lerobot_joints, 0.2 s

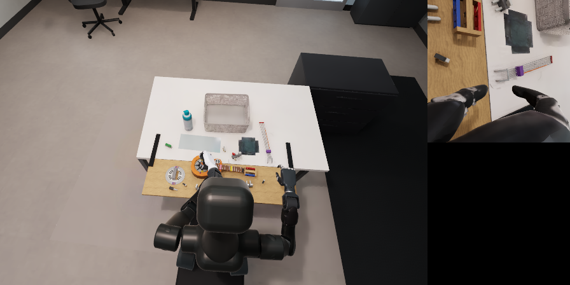R joints -7 -29 -19 -30 -54 2 35, 426 -321 175, 61 33 -72, 77 -6 63, 27, tips -16 94 167, -16 145 178, -33 104 137, -39 104 115, -53 104 115. L joints -34 -4 -28 -4 136 -8 -72, 478 128 102, 6 50 -87, 98 -17 -3, 35, tips 42 106 148, 42 166 146, 50 116 106, 63 116 91, 86 113 82. Camera -88 29 1286, 52 3 -86, 8 -100 2
{"right_j1.pos": -7.1, "right_j2.pos": -28.8, "right_j3.pos": -18.8, "right_j4.pos": -30.5, "right_j5.pos": -54.4, "right_j6.pos": 2.4, "right_j7.pos": 35.0, "right_grip.pos": 41, "right_thumb_x.pos": -16.5, "right_thumb_y.pos": 93.9, "right_thumb_z.pos": 167.3, "right_index_x.pos": -15.8, "right_index_y.pos": 145.5, "right_index_z.pos": 177.6, "right_middle_x.pos": -33.4, "right_middle_y.pos": 104.4, "right_middle_z.pos": 136.7, "right_ring_x.pos": -38.9, "right_ring_y.pos": 104.2, "right_ring_z.pos": 115.3, "right_little_x.pos": -53.5, "right_little_y.pos": 103.9, "right_little_z.pos": 114.7, "left_j1.pos": -34.2, "left_j2.pos": -4.4, "left_j3.pos": -28.1, "left_j4.pos": -4.4, "left_j5.pos": 136.4, "left_j6.pos": -8.2, "left_j7.pos": -71.9, "left_grip.pos": 58, "left_thumb_x.pos": 41.7, "left_thumb_y.pos": 105.5, "left_thumb_z.pos": 148.5, "left_index_x.pos": 41.8, "left_index_y.pos": 166.0, "left_index_z.pos": 145.9, "left_middle_x.pos": 49.9, "left_middle_y.pos": 116.3, "left_middle_z.pos": 106.3, "left_ring_x.pos": 62.6, "left_ring_y.pos": 115.7, "left_ring_z.pos": 91.1, "left_little_x.pos": 85.6, "left_little_y.pos": 113.3, "left_little_z.pos": 82.0}

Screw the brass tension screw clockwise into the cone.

{"right_j1.pos": -7.1, "right_j2.pos": -28.8, "right_j3.pos": -18.8, "right_j4.pos": -30.5, "right_j5.pos": -54.4, "right_j6.pos": 2.4, "right_j7.pos": 35.0, "right_grip.pos": 49, "right_thumb_x.pos": -16.4, "right_thumb_y.pos": 94.7, "right_thumb_z.pos": 167.0, "right_index_x.pos": -15.8, "right_index_y.pos": 145.2, "right_index_z.pos": 177.5, "right_middle_x.pos": -33.4, "right_middle_y.pos": 104.4, "right_middle_z.pos": 136.7, "right_ring_x.pos": -38.9, "right_ring_y.pos": 104.2, "right_ring_z.pos": 115.3, "right_little_x.pos": -53.5, "right_little_y.pos": 103.9, "right_little_z.pos": 114.7, "left_j1.pos": -34.2, "left_j2.pos": -8.0, "left_j3.pos": -25.6, "left_j4.pos": -0.4, "left_j5.pos": 139.9, "left_j6.pos": -7.2, "left_j7.pos": -71.5, "left_grip.pos": 67, "left_thumb_x.pos": 41.7, "left_thumb_y.pos": 105.9, "left_thumb_z.pos": 148.4, "left_index_x.pos": 41.8, "left_index_y.pos": 165.6, "left_index_z.pos": 145.8, "left_middle_x.pos": 49.9, "left_middle_y.pos": 116.3, "left_middle_z.pos": 106.3, "left_ring_x.pos": 62.6, "left_ring_y.pos": 115.7, "left_ring_z.pos": 91.1, "left_little_x.pos": 85.6, "left_little_y.pos": 113.3, "left_little_z.pos": 82.0}
